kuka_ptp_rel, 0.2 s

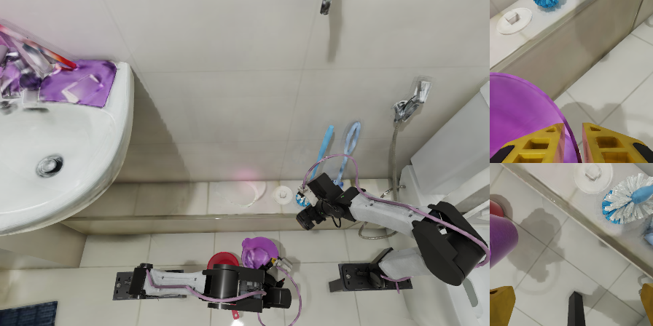R joints 37 85 36 -24 0 0, 217 -187 252, 23 17 -96, 60 -80 0, 91. L joints -97 152 60 34 -47 -37, 72 -67 87, 69 -45 -57, -64 -75 -18, 12. Camera -81 46 1185, 47 -1 -88, -3 -100 -1

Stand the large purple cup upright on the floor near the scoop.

R: GRIP(91.1)
L: PTP_REL {A1 -0.68, A2 4.02, A3 2.95, A4 4.07, A5 2.80, A6 4.60}
L: GRIP(0.0)
